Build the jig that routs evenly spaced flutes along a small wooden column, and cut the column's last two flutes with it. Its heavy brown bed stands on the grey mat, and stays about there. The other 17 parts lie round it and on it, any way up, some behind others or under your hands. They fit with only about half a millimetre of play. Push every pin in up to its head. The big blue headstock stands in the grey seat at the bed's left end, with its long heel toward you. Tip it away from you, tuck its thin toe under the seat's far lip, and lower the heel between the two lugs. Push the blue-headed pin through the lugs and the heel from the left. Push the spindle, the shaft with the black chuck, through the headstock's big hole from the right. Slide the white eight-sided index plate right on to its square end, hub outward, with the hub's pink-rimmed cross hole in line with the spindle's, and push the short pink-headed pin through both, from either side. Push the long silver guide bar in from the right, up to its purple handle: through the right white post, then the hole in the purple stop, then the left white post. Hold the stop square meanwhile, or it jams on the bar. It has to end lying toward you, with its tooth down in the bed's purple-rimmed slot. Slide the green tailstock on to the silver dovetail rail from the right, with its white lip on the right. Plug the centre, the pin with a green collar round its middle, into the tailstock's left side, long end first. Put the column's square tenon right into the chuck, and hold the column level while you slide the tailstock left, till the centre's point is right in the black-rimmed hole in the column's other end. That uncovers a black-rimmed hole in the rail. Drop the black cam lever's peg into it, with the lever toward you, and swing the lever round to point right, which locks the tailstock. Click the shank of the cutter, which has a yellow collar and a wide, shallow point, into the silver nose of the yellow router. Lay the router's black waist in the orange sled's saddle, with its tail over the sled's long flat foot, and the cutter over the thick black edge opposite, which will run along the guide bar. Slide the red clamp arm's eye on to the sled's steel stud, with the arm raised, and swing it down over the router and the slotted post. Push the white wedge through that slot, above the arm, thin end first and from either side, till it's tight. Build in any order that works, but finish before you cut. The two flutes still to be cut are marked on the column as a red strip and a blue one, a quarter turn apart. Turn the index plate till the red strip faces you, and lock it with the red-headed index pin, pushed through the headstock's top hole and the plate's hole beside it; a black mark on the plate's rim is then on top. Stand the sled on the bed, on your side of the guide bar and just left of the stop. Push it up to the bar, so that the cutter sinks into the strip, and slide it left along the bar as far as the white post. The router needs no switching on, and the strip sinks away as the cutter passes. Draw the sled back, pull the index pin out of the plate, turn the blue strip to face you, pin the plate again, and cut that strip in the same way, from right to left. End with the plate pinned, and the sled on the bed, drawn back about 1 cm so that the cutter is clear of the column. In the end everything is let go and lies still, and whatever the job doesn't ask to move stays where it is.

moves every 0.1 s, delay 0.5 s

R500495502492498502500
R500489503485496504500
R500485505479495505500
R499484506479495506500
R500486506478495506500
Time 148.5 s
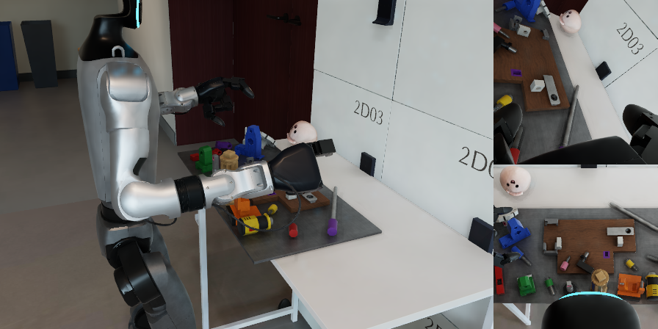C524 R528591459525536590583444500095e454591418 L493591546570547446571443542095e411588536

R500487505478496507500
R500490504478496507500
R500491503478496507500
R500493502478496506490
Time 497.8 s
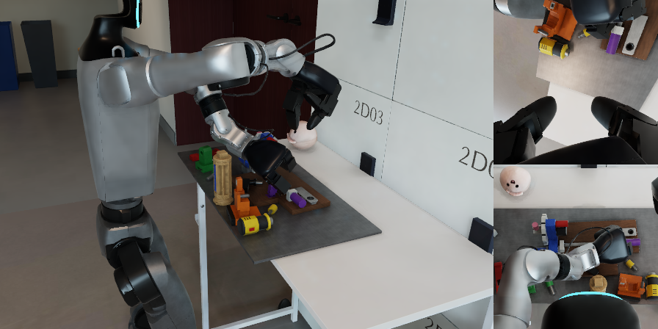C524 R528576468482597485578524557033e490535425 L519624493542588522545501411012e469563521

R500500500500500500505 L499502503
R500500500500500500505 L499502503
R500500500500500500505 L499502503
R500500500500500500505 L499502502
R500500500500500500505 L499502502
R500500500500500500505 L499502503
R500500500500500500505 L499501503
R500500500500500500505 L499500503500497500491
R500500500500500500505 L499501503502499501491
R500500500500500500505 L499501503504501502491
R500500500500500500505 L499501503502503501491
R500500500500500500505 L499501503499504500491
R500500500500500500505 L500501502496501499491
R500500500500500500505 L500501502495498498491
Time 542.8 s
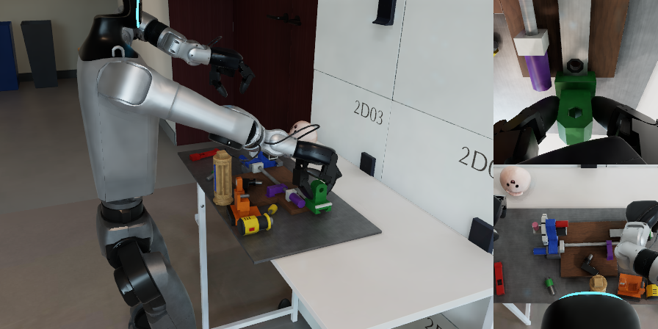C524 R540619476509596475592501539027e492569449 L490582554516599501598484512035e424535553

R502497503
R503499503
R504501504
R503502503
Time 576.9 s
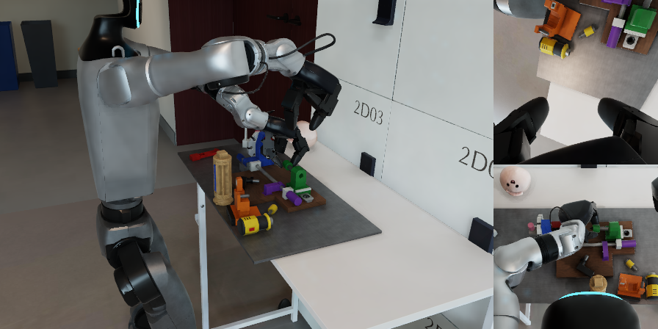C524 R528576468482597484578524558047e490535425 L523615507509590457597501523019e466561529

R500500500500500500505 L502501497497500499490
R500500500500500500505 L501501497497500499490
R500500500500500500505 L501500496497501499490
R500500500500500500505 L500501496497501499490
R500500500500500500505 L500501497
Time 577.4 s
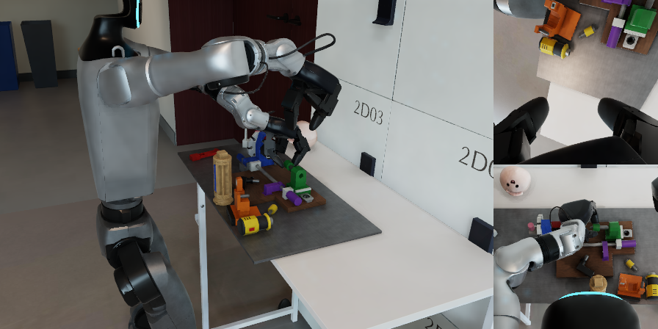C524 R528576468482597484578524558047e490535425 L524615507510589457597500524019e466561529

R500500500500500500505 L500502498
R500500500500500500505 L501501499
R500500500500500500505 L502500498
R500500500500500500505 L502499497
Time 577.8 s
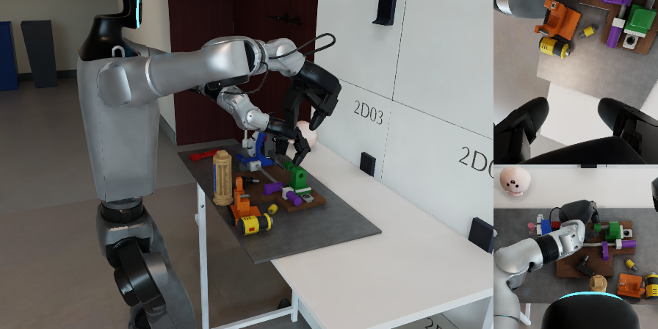C524 R528576468482597484578524558047e490535425 L524615506511588454597500524019e466562529

R500500500500500500505 L501499496
R500500500500500500505 L500499496
R500500500500500500505 L500498495
R500500500500500500505 L500499495
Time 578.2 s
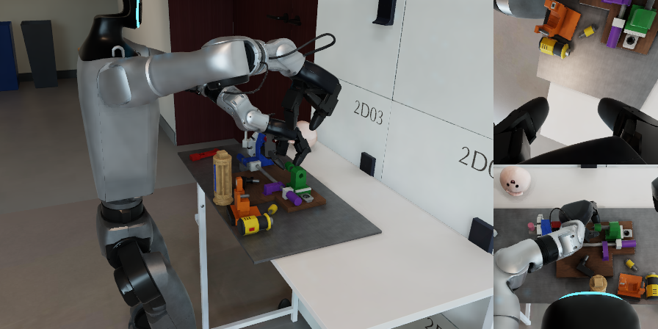C524 R528576468482597484578524558047e490535425 L524616506512587453597500524019e465562529

R500500500500500500505 L500500495
R500500500500500500505 L501500495
R500500500500500500505 L501500496
R500500500500500500505 L502499496
R500500500500500500505 L501499496
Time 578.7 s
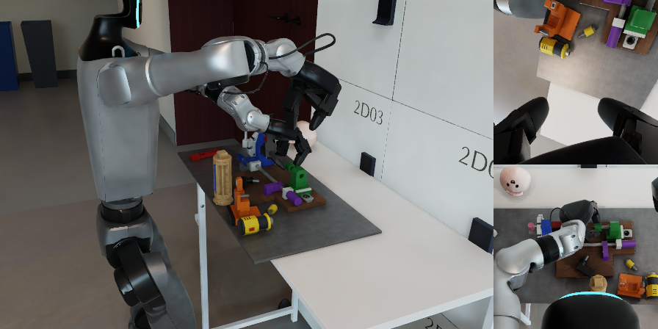C524 R528576468482597484578524558047e490535425 L524616506512587453597500525019e466563529

R500500500500500500505 L501499496
R500500500500500500505 L500499497
R500500500500500500505 L500499497
R500500500500500500505 L500499498
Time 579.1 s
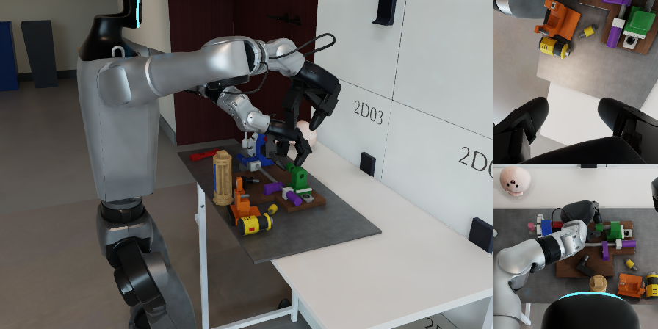C524 R528576468482597484578524558047e490535425 L525616505512587453597500524019e466563528

R500500500500500500505 L500499498
R500500500500500500505 L500499498
R500500500500500500505 L500499499
R500500500500500500505
R500500500500500500505
R500500500500500500505 L501499499501500496490
R500500500500500500505 L501499497503500492490
R500500500500500500505 L502499497499500500490
R500500500500500500505 L501499497495500511490
R500500500500500500505 L501500497498500505490
R500500500500500500505 L501500497503499492490
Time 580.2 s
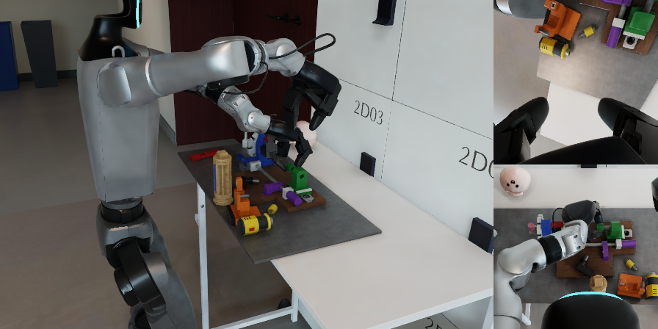C524 R528576468482597484578524558047e490535425 L525616504512587453597500524019e466563527

R500500500500500500505 L501500497501500496490
R500500500500500500505 L501500497496500508490
R500500500500500500505 L501501497496500507490
R500500500500500500505 L501501496499500499490
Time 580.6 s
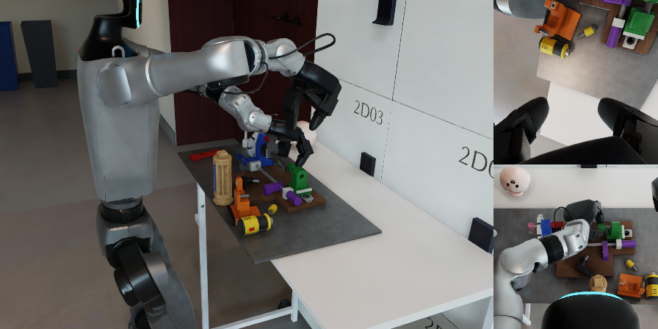C524 R528576468482597484578524558047e490535425 L525615503509587452597503524019e467563526

R500500500500500500505 L500500497501500495490
R500500500500500500505 L500500498501500496490
R500500500500500500505
R500500500500500500505
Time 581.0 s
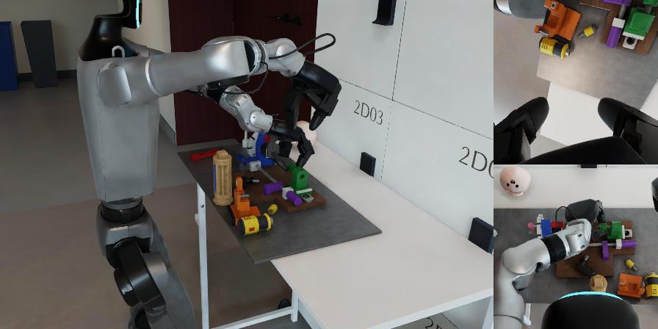C524 R528576468482597484578524558047e490535425 L526615503510587452597502524019e467563526

R500500500500500500505
R500500500500500500505 L501501497501501496490
R500500500500500500505 L501501496502501493490
R500500500500500500505 L502501495499501501490
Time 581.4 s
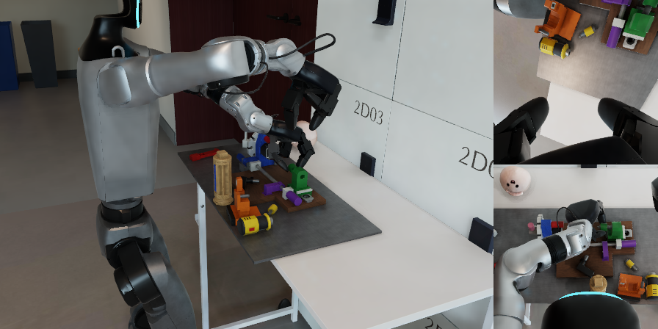C524 R528576468482597484578524558047e490535425 L526615502512588453597500525019e467563525

R500500500500500500505 L501500494495500511490
R500500500500500500505 L501501495498500504490
R500500500500500500505 L501501494503500492490
R500500500500500500505 L502500494501500497490
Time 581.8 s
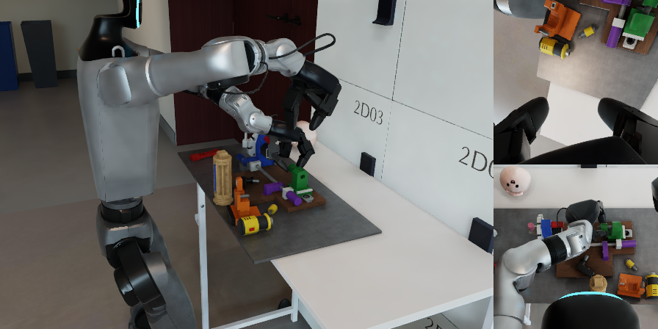C524 R528576468482597484578524558047e490535425 L526615502514588454597497525019e467563525

R500500500500500500505 L501500495496501509490
R500500500500500500505 L502500495498500504490
R500500500500500500505 L501500494502501491490
R500500500500500500505 L502500494501501496490
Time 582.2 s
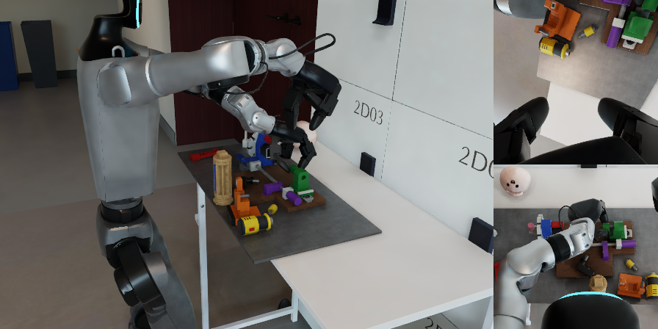C524 R528576468482597484578524558047e490535425 L527615501512587453597500525019e468563523

R500500500500500500505 L502499494496501508490
R500500500500500500505 L502500495499500504490
R500500500500500500505 L502500494503500491490
R500500500500500500505 L503499492503501492490
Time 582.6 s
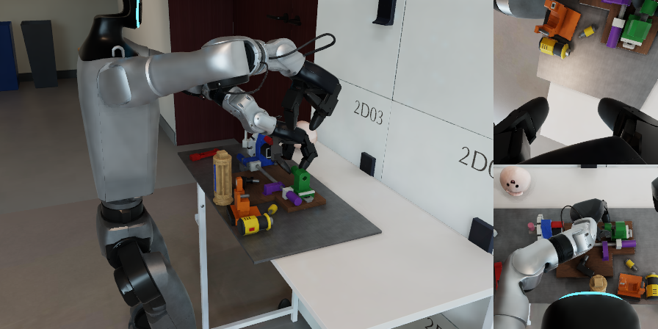C524 R528576468482597484578524558047e490535425 L527615499513587453597499525019e468563522

R500500500500500500505 L503498492499502500490
R500500500500500500505 L502499495498501504490
R500500500500500500505 L501499495498502502490
R500500500500500500505 L501498497
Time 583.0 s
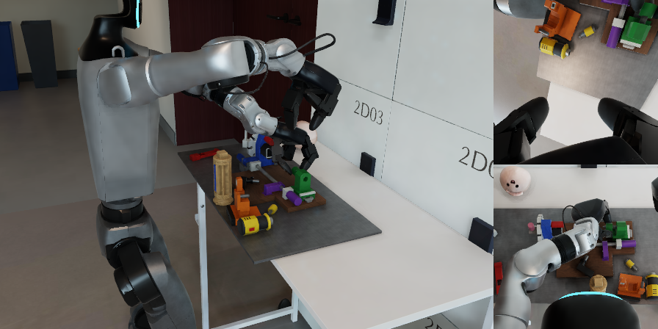C524 R528576468482597484578524558047e490535425 L528616499511587453597502526019e469563520

R500500500500500500505 L500498496
R500500500500500500505 L500499497
R500500500500500500505 L500499497
R500500500500500500505 L501499497
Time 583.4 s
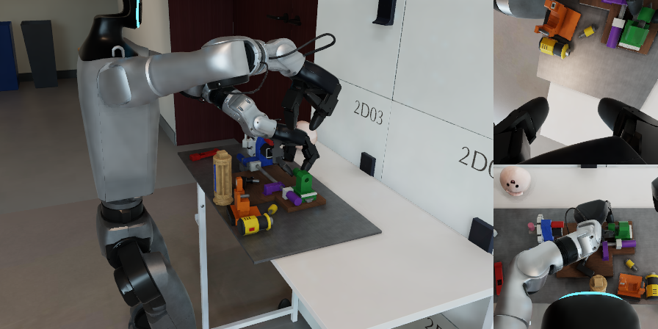C524 R528576468482597484578524558047e490535425 L528616497513588453597499526019e469564520

R500500500500500500505 L501499497
R500500500500500500505 L501499498
R500500500500500500505
R500500500500500500505
R500500500500500500505
R500500500500500500505 L500499498501497500490
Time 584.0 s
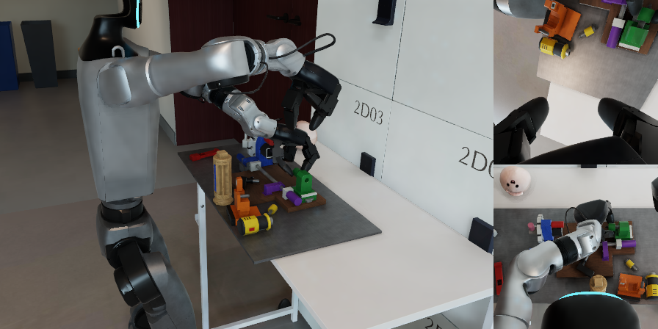C524 R528576468482597484578524558047e490535425 L528616497512587453597500525019e469564520

R500500500500500500505 L500498496501494500490
R500500500500500500505 L501499496498496499490
R500500500500500500505 L502501496493499498490
R500500500500500500505 L502501497494505498490
R500500500500500500505 L503501497497508499490
R500500500500500500505 L502500497503507501490
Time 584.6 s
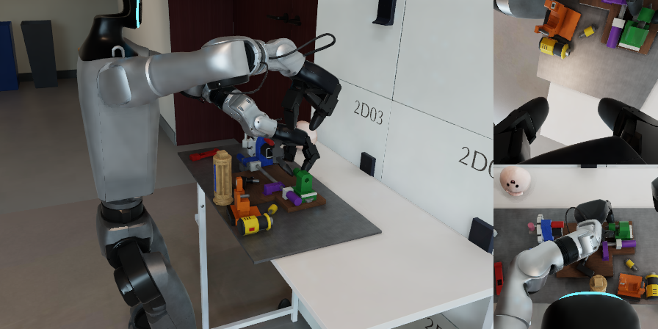C524 R528576468482597484578524558047e490535425 L528616497513588455596499527019e469564519

R500500500500500500505 L503499498507504502490
R500500500500500500505 L501498497507499502490
R500500500500500500505 L501498496505494502490
R500500500500500500505 L501499496500495500490
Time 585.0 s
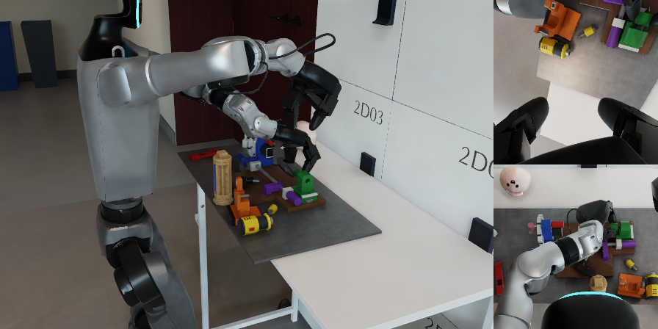C524 R528576468482597484578524558047e490535425 L529616496513585450597500524019e469564518

R500500500500500500505 L502500495495498498490
R500500500500500500505 L501500496494500498490
R500500500500500500505 L501500498496500498490
R500500500500500500505
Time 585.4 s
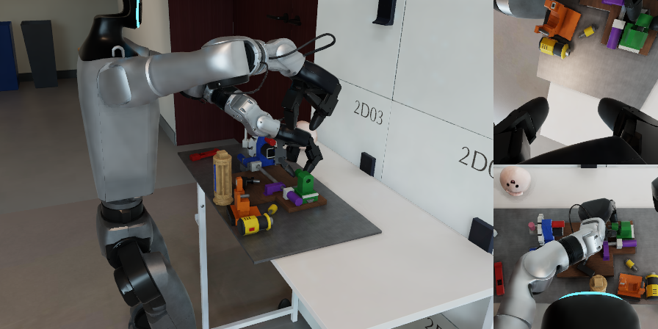C524 R528576468482597484578524558047e490535425 L529615495510589455597500522019e469564516

R500500500500500500505
R500500500500500500505
R500500500500500500505
R500500500500500500505
